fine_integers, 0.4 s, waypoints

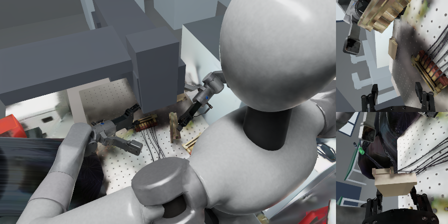R 315 -3 91, -35 91 -22, 60 4 -80, 53. L 432 116 116, 32 -88 -35, -9 34 -93, 70. Camera -132 297 816, 56 -32 -76, -49 -87 0
31480,-310,9147,-15860,-8503,-1766,5279,43153,11591,11633,-3852,23899,-16427,7040

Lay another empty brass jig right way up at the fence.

31485,-319,9132,-15857,-8506,-1764,1192,43242,7592,13044,1025,22415,-17008,7040
